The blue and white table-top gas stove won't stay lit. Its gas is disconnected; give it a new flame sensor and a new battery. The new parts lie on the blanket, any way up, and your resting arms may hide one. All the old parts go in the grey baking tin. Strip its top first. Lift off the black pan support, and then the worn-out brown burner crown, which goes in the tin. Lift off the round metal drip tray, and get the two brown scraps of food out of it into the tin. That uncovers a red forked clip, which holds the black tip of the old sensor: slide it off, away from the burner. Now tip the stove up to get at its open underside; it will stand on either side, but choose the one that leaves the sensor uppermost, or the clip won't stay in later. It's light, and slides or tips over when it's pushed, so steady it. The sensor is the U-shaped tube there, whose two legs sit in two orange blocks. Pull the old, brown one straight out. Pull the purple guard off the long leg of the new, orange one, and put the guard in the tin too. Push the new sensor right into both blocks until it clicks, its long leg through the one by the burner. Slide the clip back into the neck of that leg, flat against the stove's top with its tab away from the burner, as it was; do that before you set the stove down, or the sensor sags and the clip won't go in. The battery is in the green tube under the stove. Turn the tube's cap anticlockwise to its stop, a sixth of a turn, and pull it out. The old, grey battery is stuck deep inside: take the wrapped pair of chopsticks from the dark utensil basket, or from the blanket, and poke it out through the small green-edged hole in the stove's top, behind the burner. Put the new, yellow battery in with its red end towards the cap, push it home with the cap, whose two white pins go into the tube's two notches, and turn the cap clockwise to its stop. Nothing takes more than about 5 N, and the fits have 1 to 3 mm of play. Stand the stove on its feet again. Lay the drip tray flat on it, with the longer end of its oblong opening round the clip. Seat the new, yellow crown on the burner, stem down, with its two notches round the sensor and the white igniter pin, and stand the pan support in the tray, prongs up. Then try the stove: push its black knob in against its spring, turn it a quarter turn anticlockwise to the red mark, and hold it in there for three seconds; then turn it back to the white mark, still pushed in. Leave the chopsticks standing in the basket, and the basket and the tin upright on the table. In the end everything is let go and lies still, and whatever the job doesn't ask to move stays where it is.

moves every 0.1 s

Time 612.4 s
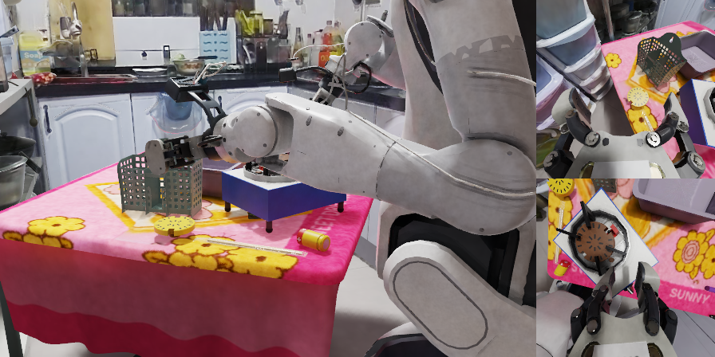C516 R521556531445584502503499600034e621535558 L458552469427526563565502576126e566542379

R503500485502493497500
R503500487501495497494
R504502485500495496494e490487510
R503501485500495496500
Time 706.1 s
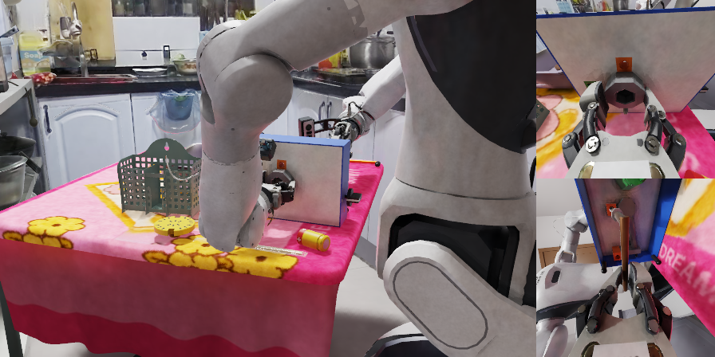C516 R541569538459522411507597521010e618497578 L511577507537496593593502464061e495512405

R508496521503501500491
R513487525504499500491
R514468520509498501491
R512452509514496501491
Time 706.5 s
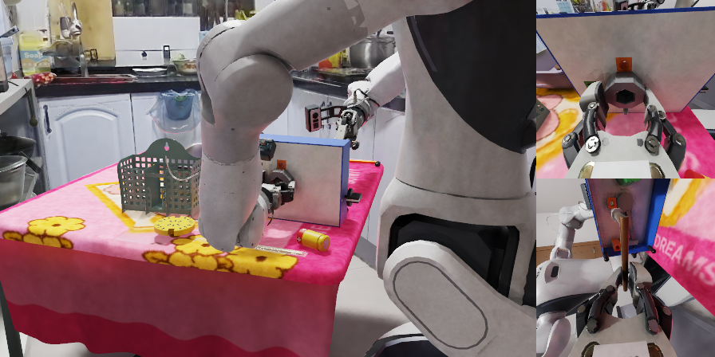C516 R547561545462532413508595531010e627492578 L511577507536496593593502464061e495512405

R509440503514495503491
R508439503514496503491
R502446503514497502491
R495451504515498503491
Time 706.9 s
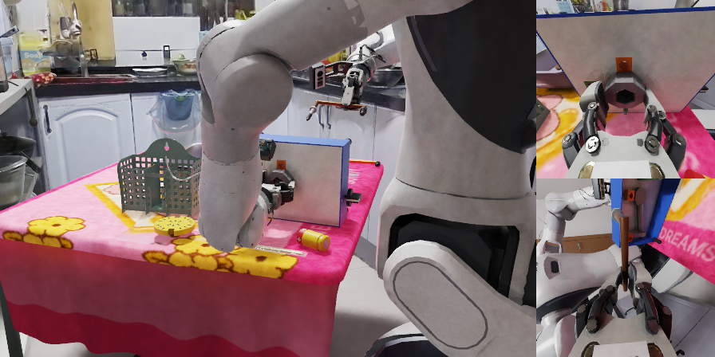C516 R550540547467550420506586551010e641484576 L510577507536496593593502464061e495512405

R486462505515500502491
R478469507514501501491
R471480507512503500491
R466488508511504500491
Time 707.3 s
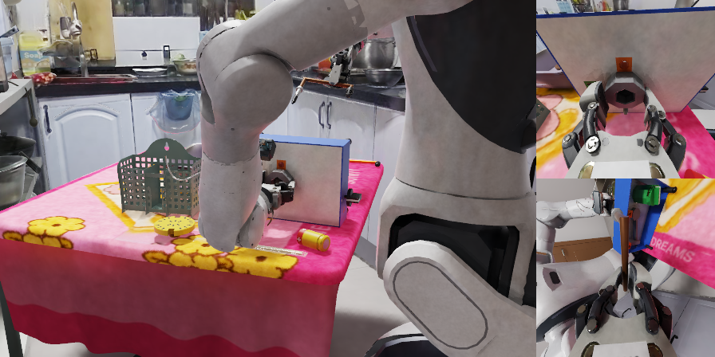C516 R540529549464564432508575566010e639479577 L510577507536496593593502464061e495512405

R474495507509503499491
R473499506508504499491
R467502507508506499491
R464503507508505499491
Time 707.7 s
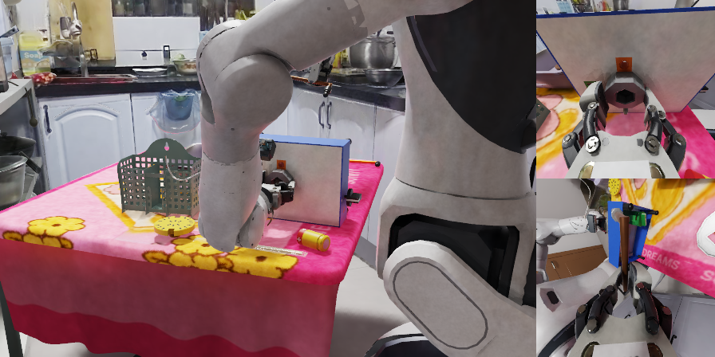C516 R528528552461572442514566573010e629473578 L510577507536496593593502464061e495512405

R477502505505503499491
R477503506505504499491
R469504508507505499491
R464503507508505498491
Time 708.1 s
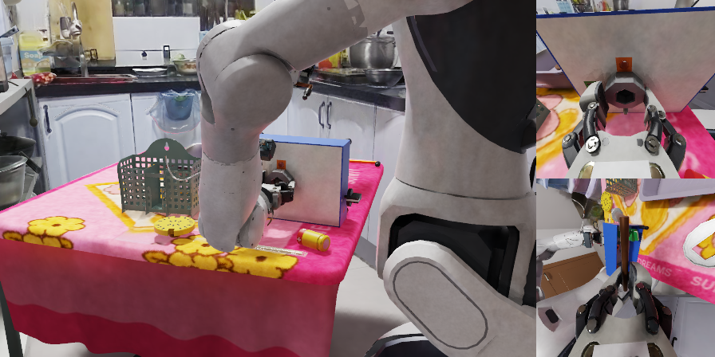C516 R516530554459577451520559578010e619470577 L510577507536496593593502464061e495512405

R476502506506504499491
R476502506506504499491
R469504508507505499491
R464504507508505499491
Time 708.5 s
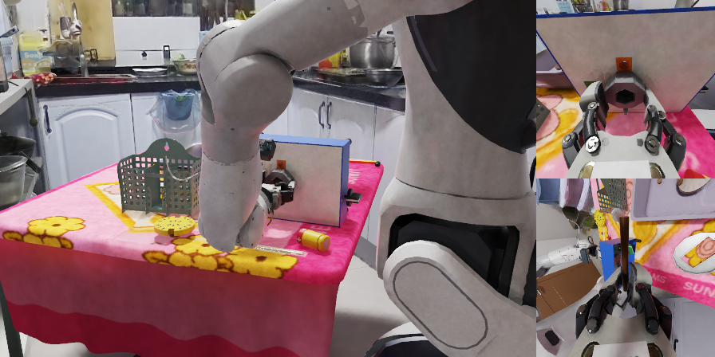C516 R504531557458582462526551582010e608466575 L510577507536496593593502464061e495512405

R476503506505504499491e476491492
R475503505505504499491
R469504510508506498491
R464504508508506499491
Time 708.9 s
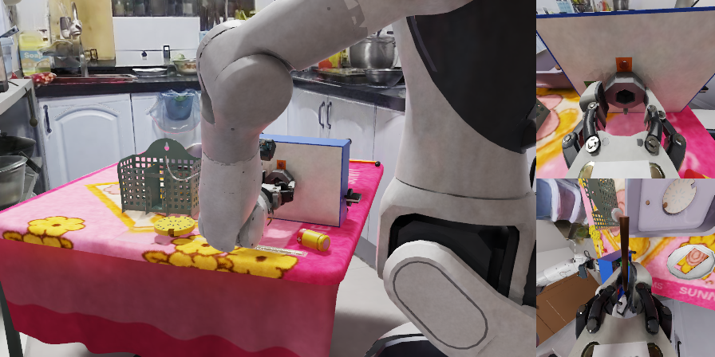C516 R492532560457586473533543584010e597464571 L510577507536496593593502464061e495512405

R476503506505504500491
R477506505506503499491
R470510507509504499491
R469512505509504499491
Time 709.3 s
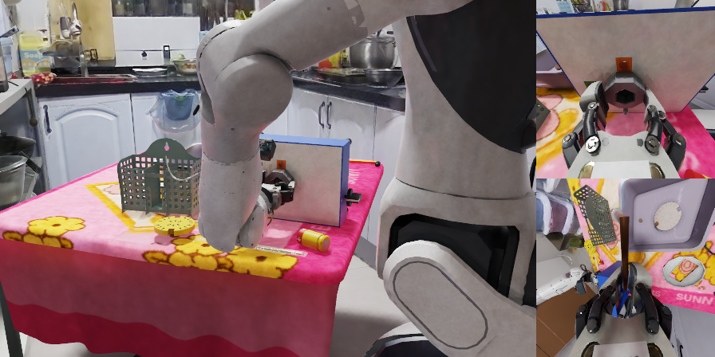C516 R481534561456589484537534586010e585464565 L510577507536496593593502464061e495512405

R473518507509503499491
R474524507510502500491
R481522504508502500491
R487526502507501500491
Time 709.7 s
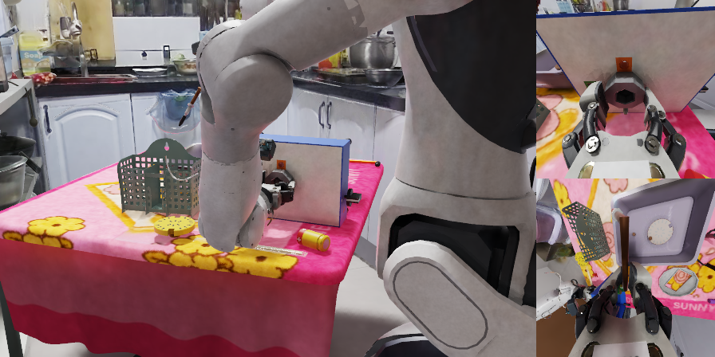C516 R471542563456590496540524589010e576468559 L510577507536496593593502464061e495512405

R488531503509499501491
R491532501508498500491
R495533500508498500491
R496536500508498501491
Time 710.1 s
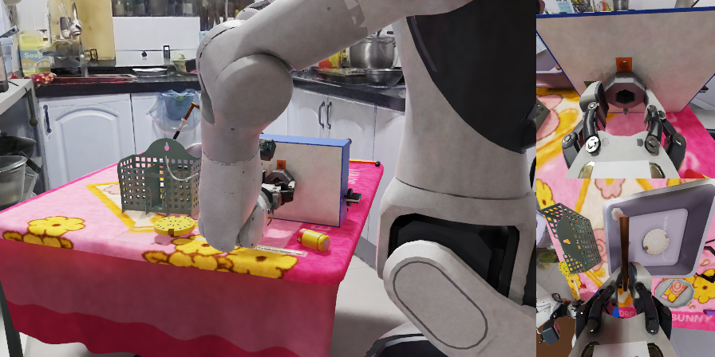C516 R467554564454589506537514592010e571473556 L510577507536496593593502464061e495512405

R499540498508497500491
R501527498505497500491
R501527498505497500491
R498531500507497501491
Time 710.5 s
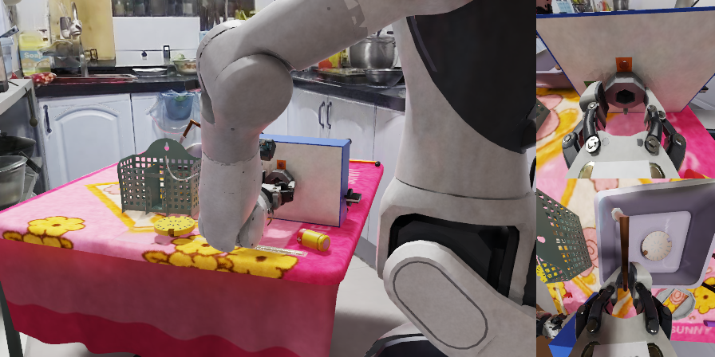C516 R467566563452587512533506594010e569479555 L510577507536496593593502464061e495512405

R500535497507497500491
R500527499505498500491
R500522500503499500491
R500518501
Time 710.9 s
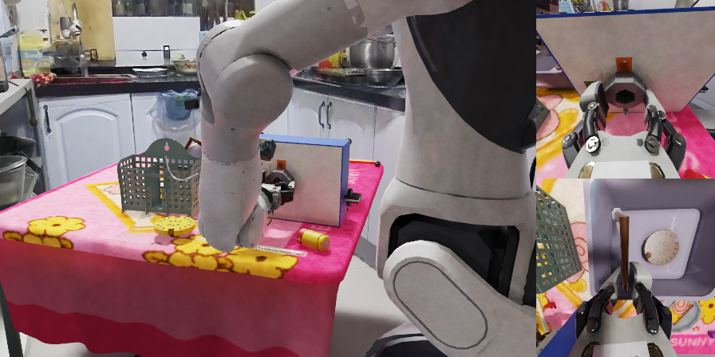C516 R466576562452586515531500595010e566485552 L510577507536496593593502464061e495512405

R501516501
R500512501
R500510501501499501491
R500509501
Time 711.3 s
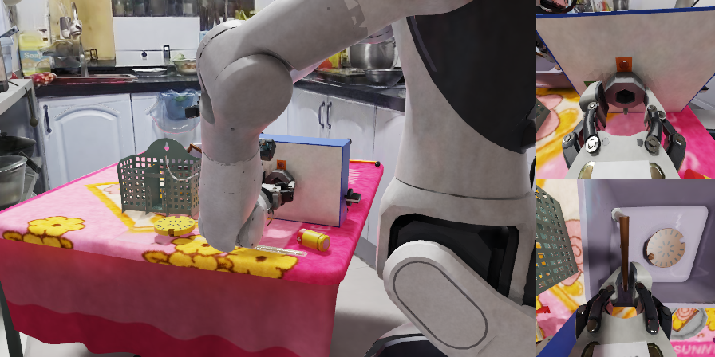C516 R466581562451586515530500595010e566488551 L510577507536496593593502464061e495512405

R501509501e497502496
R501508502502500500491e496502495
R500506502
R500506501
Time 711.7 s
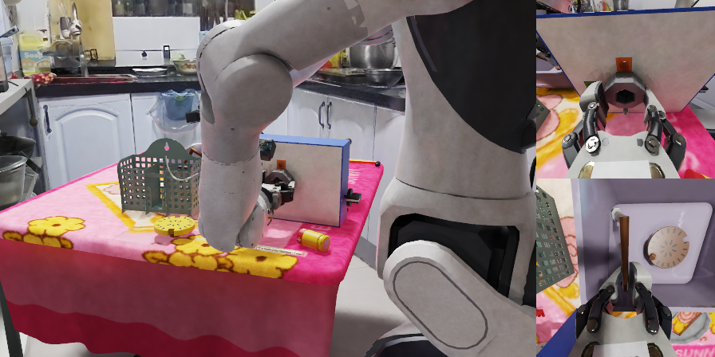C516 R466583562451586516530499595010e565489550 L510577507536496593593502464061e495512405

R500504501500500500521
R500501501500500500521
R500500501501500500516
hold
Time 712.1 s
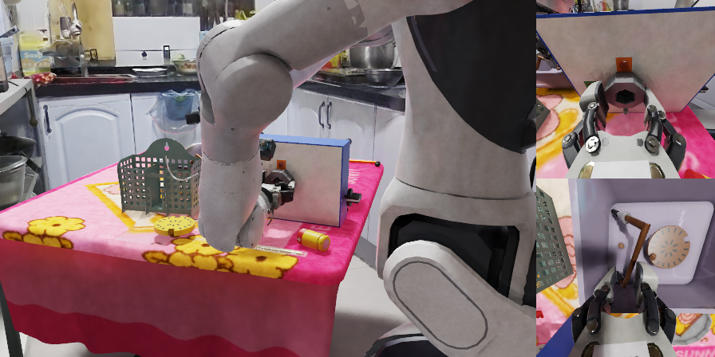C516 R467584562451586517530499595029e565489550 L510577507536496593593502464061e495512405

hold
hold
hold
hold
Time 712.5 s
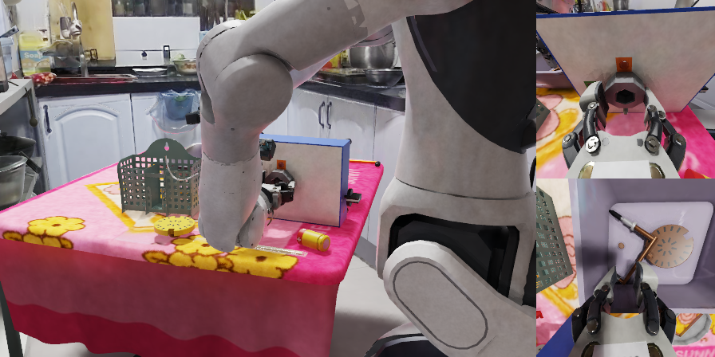C516 R467584562451586517530499595029e565488551 L510577507536496593593502464061e495512405

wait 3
R507483499
R514466498
R523459508498500498500
R530464514498500496500
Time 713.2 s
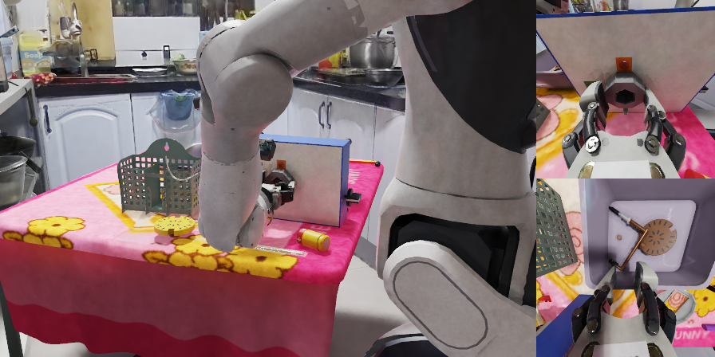C516 R474572563453587516530498595029e571478557 L510577507536496593593502464061e495512405

R532477520498501496500
R531489520498500496500
R531495520499500496500
R530500520499501496500
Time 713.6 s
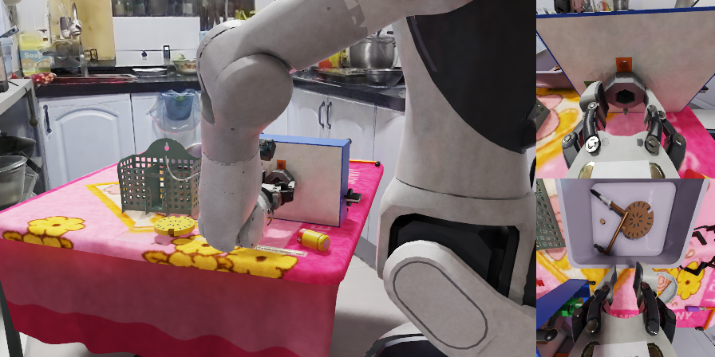C516 R486568571458590515530498595029e580471563 L510577507536496593593502464061e495512405

R530505519498500496500
R531507520498500496500
R521504514
R520505513499501498500
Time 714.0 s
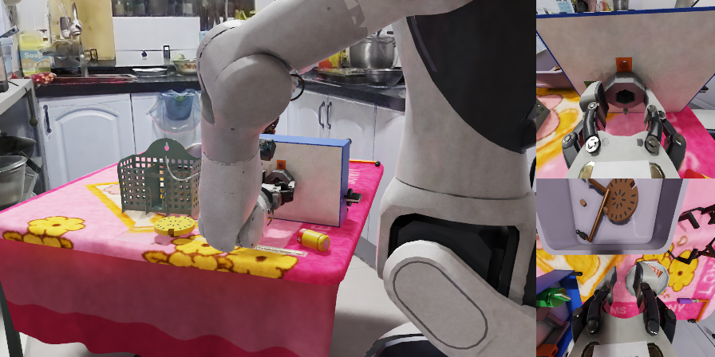C516 R497570578462592513530499595029e586469567 L510577507536496593593502464061e495512405

R526506516499500497500
R532508521499501495500
R521505513499501497500
R520505513499500498500
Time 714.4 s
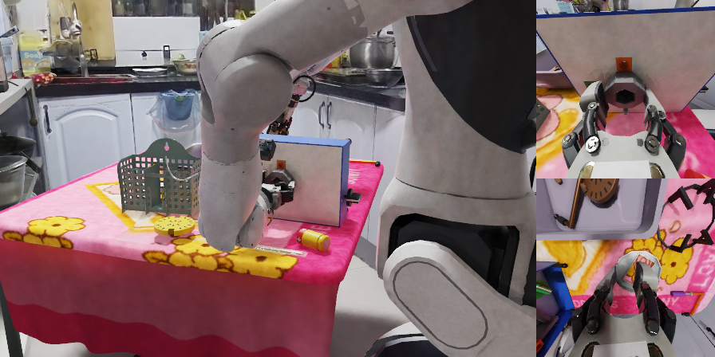C516 R506572584467593512530499595029e592468570 L510577507536496593593502464061e495512405

R526506516498500497500
R532508522498501496500e514496505
R520505513e507496502
R521504514499501497500
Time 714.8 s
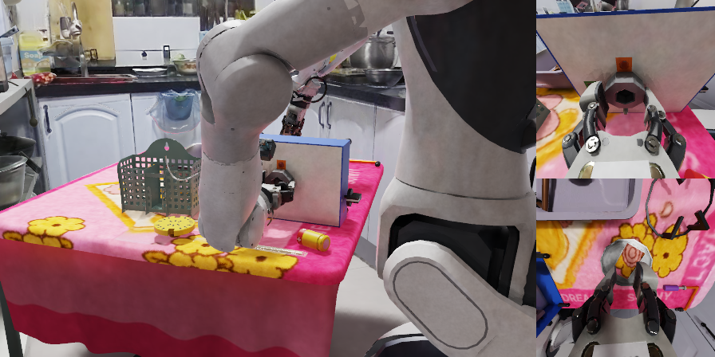C516 R516575590471595510530499595029e596467572 L510577507536496593593502464061e495512405

R526506516498501496500
R531508522499501496500
R520505514
R521504514499501498500
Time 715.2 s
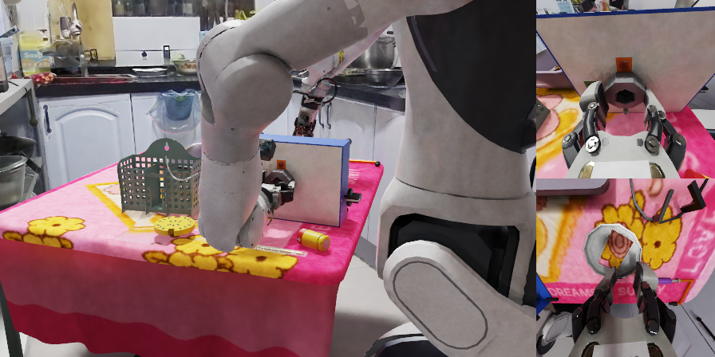C516 R526577596475596509530499595029e601468574 L510577507536496593593502464061e495512405

R526506517498500497500
R532508522499501496500
R520505514500501497500
R520504513499501497500
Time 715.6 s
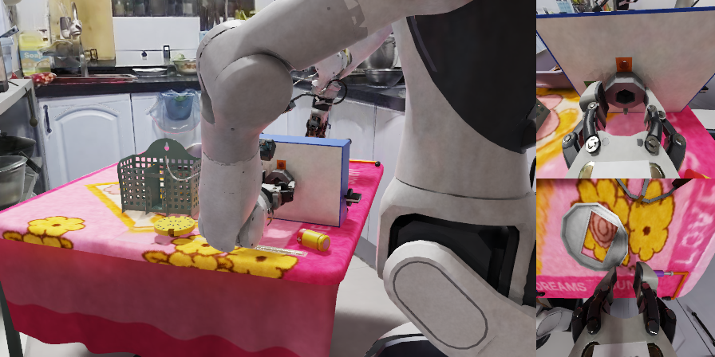C516 R535579602479598507530499595029e605468575 L510577507536496593593502464061e495512405

R526505517498500497500
R532508523499501496500
R520505515499501497500
R520505513499501497500
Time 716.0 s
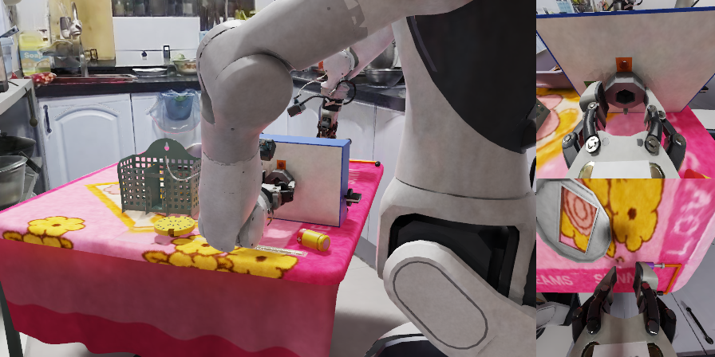C516 R545581609484598506530500595029e608470576 L510577507536496593593502464061e495512405

R527507517499501497500
R533509521499501496500
R522506514499501497500
R521505514499501497500
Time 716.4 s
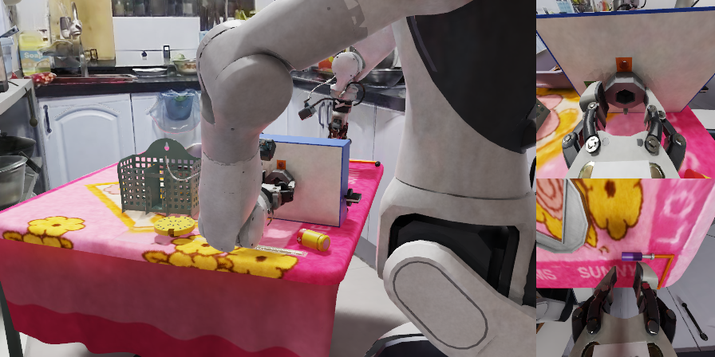C516 R554584615488599504530500595029e611472577 L510577507536496593593502464061e495512405

R527506517499501497500
R533509521499501496500
R522506513499501497500
R522506514499501497500
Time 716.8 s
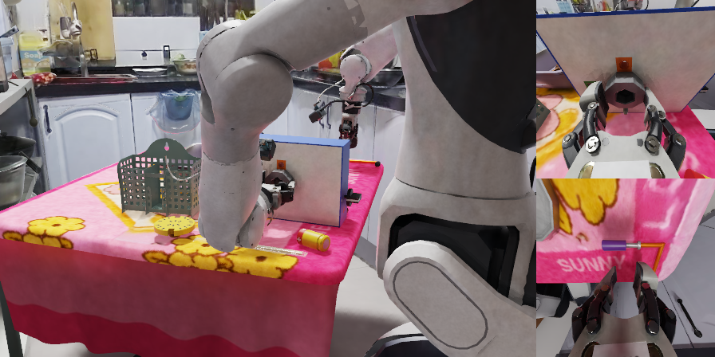C516 R564586621492600503530500595029e613474577 L510577507536496593593502464061e495512405

R527507517498500497500
R532508520499501496500
R522506514500501497500
R518505511500501497500
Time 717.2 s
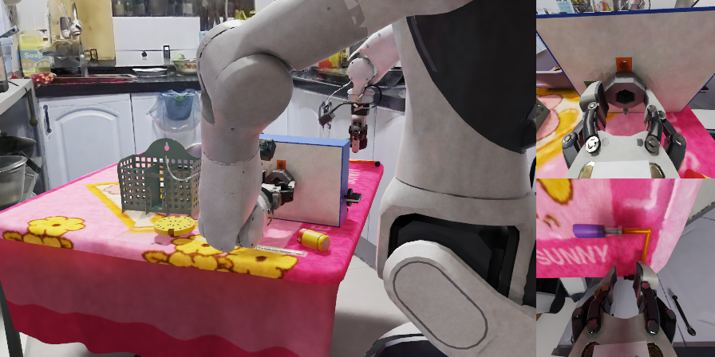C516 R573588627496600502530500595029e614477578 L510577507536496593593502464061e495512405

R518504510
R517504510499501498500
R514504508e496505500
R511503507499500498500
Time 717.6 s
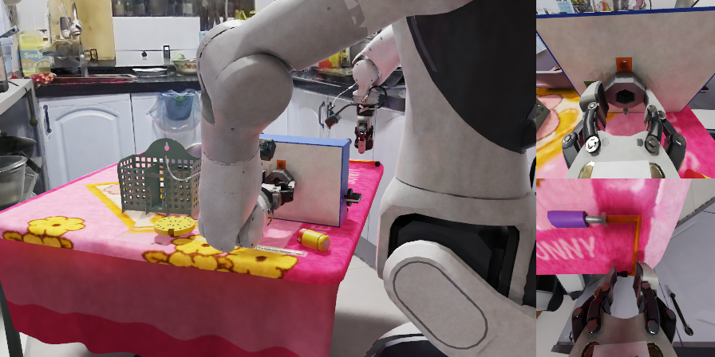C516 R579590631498600500531500595029e613479578 L510577507536496593593502464061e495512405

R509502506
R507502505
R507502503
R507502503
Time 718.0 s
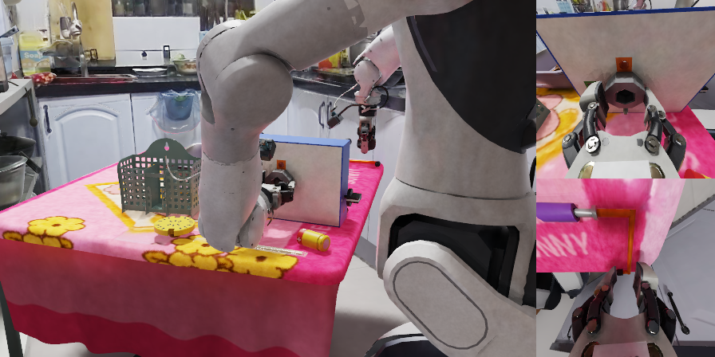C516 R581590632499600500530500595029e613480578 L510577507536496593593502464061e495512405

R508502504500501499500
R506502504
R504501502
hold
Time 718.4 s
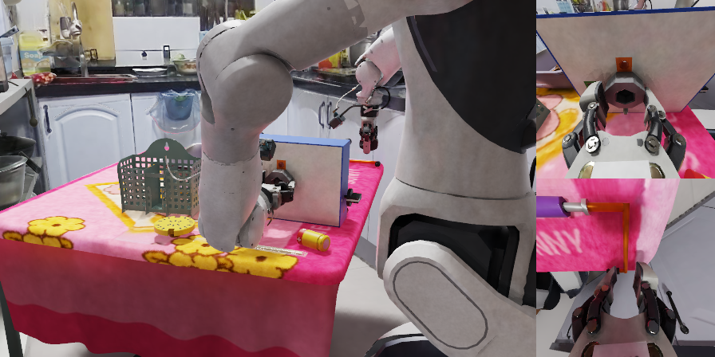C516 R583591634500600500531500595029e612482578 L510577507536496593593502464061e495512405

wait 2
R499507500
R497512501499502500500
R496514501
R497508501
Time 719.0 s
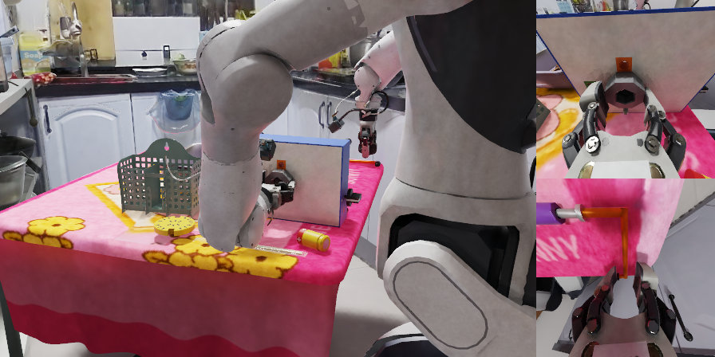C516 R583595634501600499533501595029e610485578 L510577507536496593593502464061e495512405

R499507500
R498506500
R499507500
R498507500
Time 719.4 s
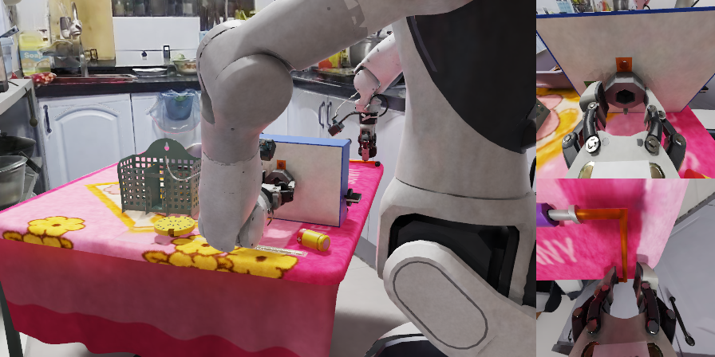C516 R583597634501600499533500595029e609488578 L510577507536496593593502464061e495512405

R498507499
R498507499
R498505500
R499502500500500500471
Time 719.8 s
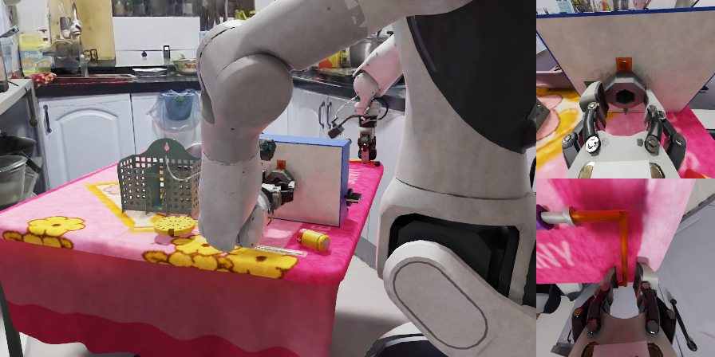C516 R582599634501600499533500595023e608490577 L510577507536496593593502464061e495512405

R499501500500500500471
R498501499500500500484
R499501499500500500492
R499500499500500500492
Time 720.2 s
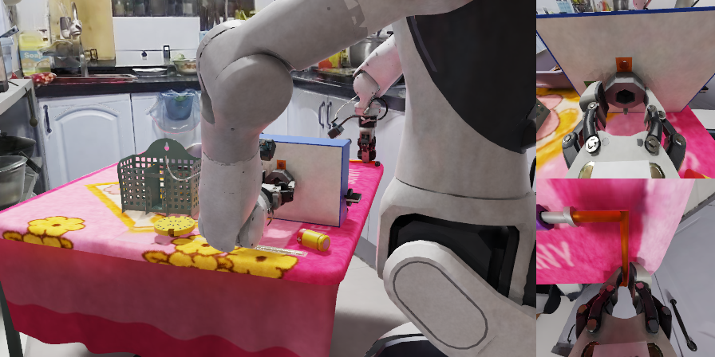C516 R582599634501600499533500594009e608490577 L510577507536496593593502464061e495512405

R499500499500500501492
hold
hold
hold
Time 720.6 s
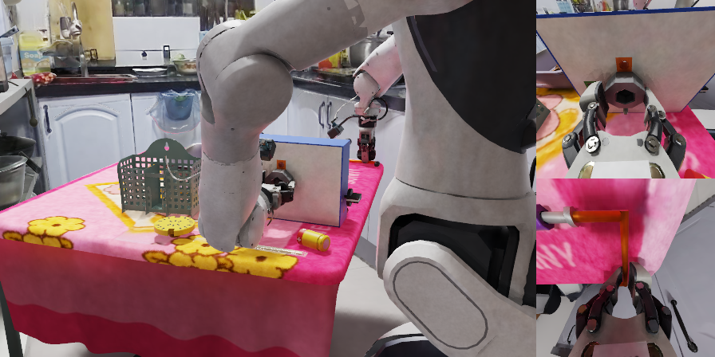C516 R582599634500600499533501595009e609489577 L510577507536496593593502464061e495512405

hold
R500491500 L500500500500500500516
R500481500 L500500500500500500516
R496470496499500501492 L500500500500500500513
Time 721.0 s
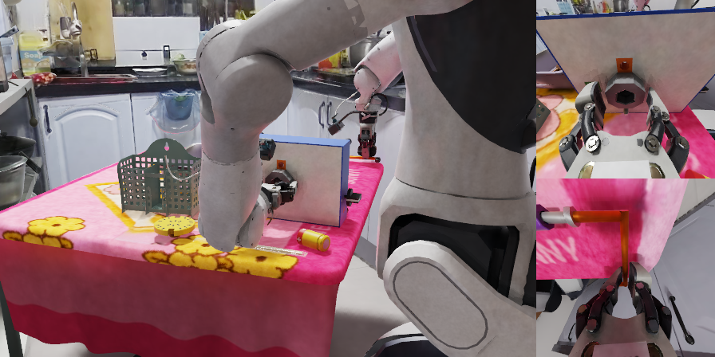C516 R582594633500600499533501595009e610485578 L510577507536496593593502464074e495512405

R493466491497500502492
R493477494498500503492
R489486487495500505492 L496500488
R486488475491500506492 L492500477
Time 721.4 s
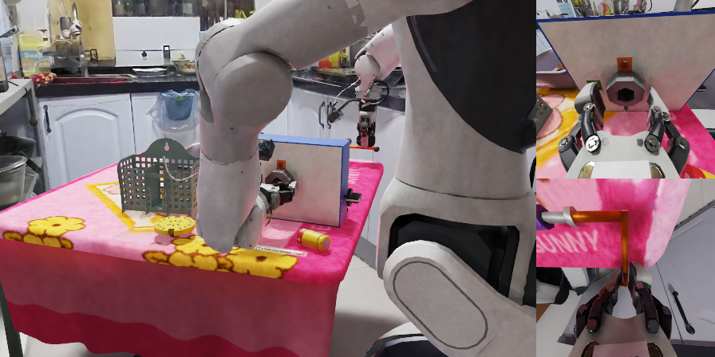C516 R579586628496600493533508594009e615478578 L509577505536496593593502464075e495511403

R482486472490500508492 L490501472
R480485471490500508492 L493492482499500501500
R480485471490500508492 L496482491498500503500
R480485471490500508492 L497477496499500504500
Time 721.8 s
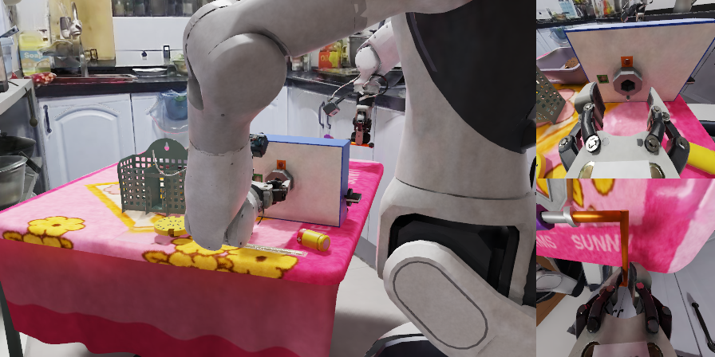C516 R572580616485596478531526592009e619475578 L506572498536498593593505464075e492506396

R481485472490500508492 L499471502499499504489
R481485472490499508492 L500467507498499505489e495478479
R481485472491499508492 L501462509499500505493e497479479
R488491483495500505492 L500474506
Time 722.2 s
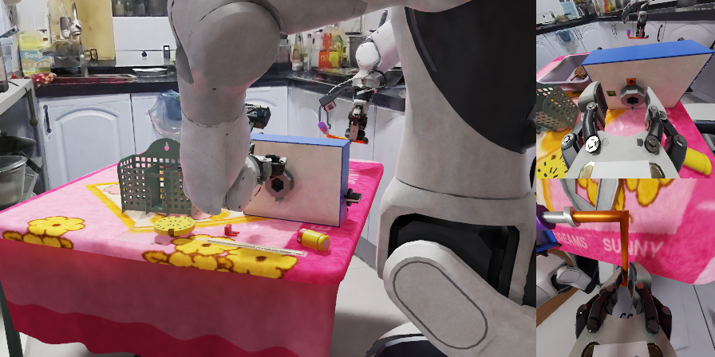C516 R565575606476591466527540587009e623474578 L505560500534503594593510466065e490497389

R488490482494500505492 L502475508500499503492
R484487474491500507492 L503472510498499505492
R481485471490500508492 L502463512499499505495
R481485471490500508492 L505469518499498505487
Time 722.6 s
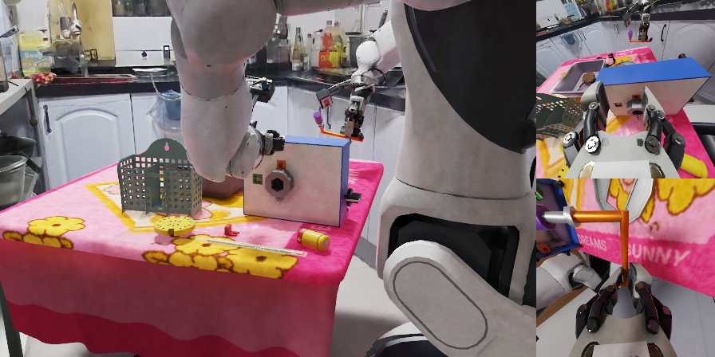C516 R559570596467583455524553581009e626474578 L505550505531508595593516468056e489491386

R481484471490499508492 L509476523499498504488
R482485471490499508492 L512478525499499503493
R482485471490500508492 L513483529499500503487
R483486471490500507492 L514487532499500503487e497506518
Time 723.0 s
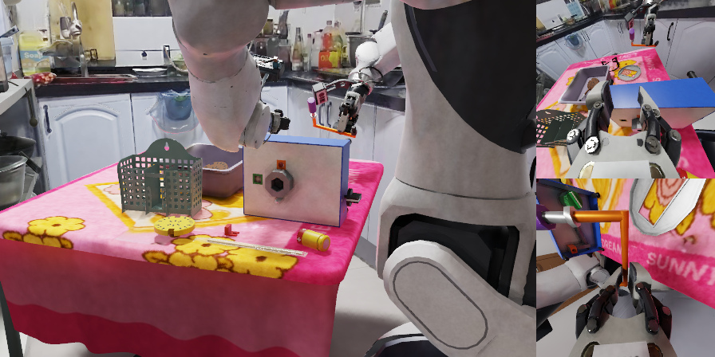C516 R552564584458572444517567573009e628475578 L508542516528512595593520470040e488488390

R483485471490499507492 L515490534499501502492e498509520
R490491482494499505492 L511494520
R490492482494499505492 L507496521501503501500
R485488476491500506492 L506499529502505502500
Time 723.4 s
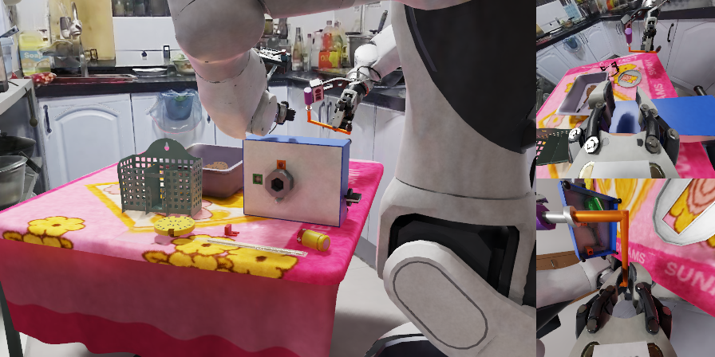C516 R547560575453561436511575565009e628476578 L512540526531511595592522468035e487491397

R482486471490500507492 L508496536502507502500
R489491482494500505492 L504497522501504501500
R490491482494499505492 L503496523502504501495
R485487476492500507492 L505498530503507501495
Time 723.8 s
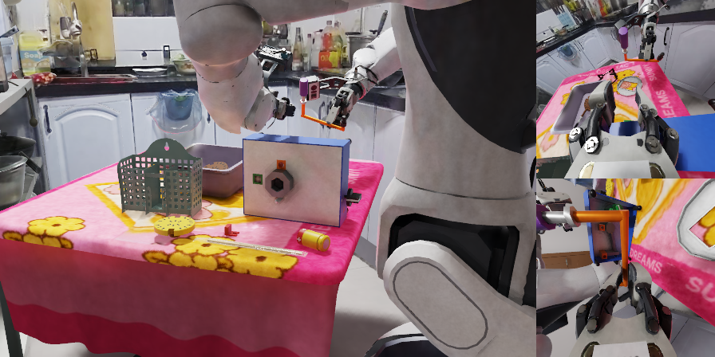C516 R542556566449550430504583556009e628478578 L514539537538509592589524461033e487493408

R484487473491500507492e502510501 L506497534503508502500
R490491482494499504492e503510501 L501499523502505502500
R492493486495500504492 L501498519502504501500e505509518
R490492485495500504492 L502499518501504501500e506509518
